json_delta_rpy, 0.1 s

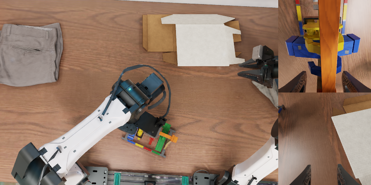R 370 -280 192, 16 80 -58, 98 -20 -2, 30. L 187 79 161, -2 5 -100, -93 36 4, 41. Camera 48 39 921, 29 2 -96, 6 -100 0

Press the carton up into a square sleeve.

{"right": {"grip": 0.31}, "left": {"position": {"x": 0.6, "y": 2.9, "z": 8.2}, "rotation": {"roll": -0.2, "pitch": -0.2, "yaw": -0.1}, "grip": 0.45}}
